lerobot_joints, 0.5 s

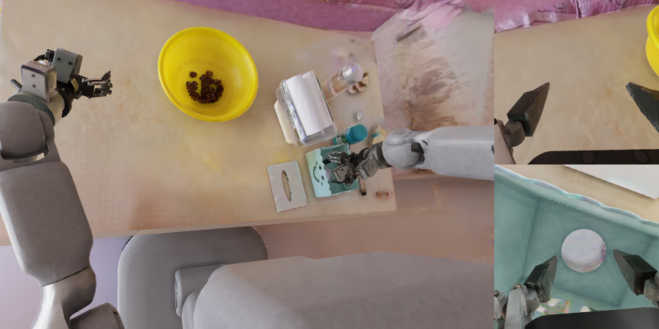R joints -145 -32 47 95 2 3 -20, 275 -398 28, -5 7 -100, 83 56 0, 71. L joints 65 -78 -48 -93 11 28 43, 532 321 133, 77 -25 -59, -31 -95 1, 88. Camera 151 200 850, 17 -34 -92, -7 -94 33
{"right_j1.pos": -145.2, "right_j2.pos": -32.0, "right_j3.pos": 46.8, "right_j4.pos": 94.9, "right_j5.pos": 2.0, "right_j6.pos": 2.7, "right_j7.pos": -19.8, "right_grip.pos": 80, "left_j1.pos": 64.6, "left_j2.pos": -78.3, "left_j3.pos": -48.1, "left_j4.pos": -92.7, "left_j5.pos": 11.0, "left_j6.pos": 27.9, "left_j7.pos": 42.6, "left_grip.pos": 100}

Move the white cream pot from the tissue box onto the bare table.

{"right_j1.pos": -148.4, "right_j2.pos": -33.4, "right_j3.pos": 48.0, "right_j4.pos": 93.1, "right_j5.pos": 2.6, "right_j6.pos": 2.6, "right_j7.pos": -18.5, "right_grip.pos": 36, "left_j1.pos": 64.6, "left_j2.pos": -78.3, "left_j3.pos": -48.1, "left_j4.pos": -92.7, "left_j5.pos": 11.0, "left_j6.pos": 27.9, "left_j7.pos": 42.6, "left_grip.pos": 100}
